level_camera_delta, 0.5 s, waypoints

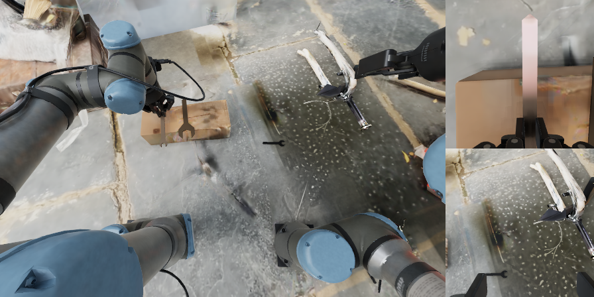R 326 321 285, 1 87 49, 100 0 -2, 87. L -228 604 362, 0 100 -1, 99 0 14, 14. Camera 747, 0 94 35, 100 0 0

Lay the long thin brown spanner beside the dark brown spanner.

L500521500500500500523
